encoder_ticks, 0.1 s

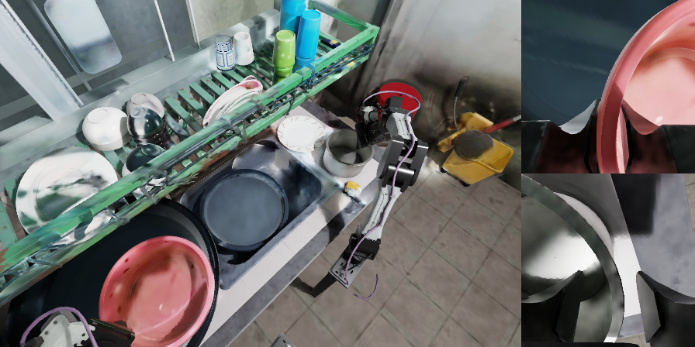R joints -65 121 102 -49 -19 -35, 237 -636 77, 45 -17 -88, -43 -90 -4, 56. L joints 40 88 99 -63 34 17, 322 392 285, 75 -9 -66, 10 -97 24, 19. Camera 72 188 966, 37 -39 -84, -73 -68 0
1313,3430,3204,1493,1829,1653,56,2507,3052,3172,1333,2431,2243,19

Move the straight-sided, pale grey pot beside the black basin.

1315,3438,3185,1533,1832,1656,56,2507,3052,3172,1333,2431,2243,0
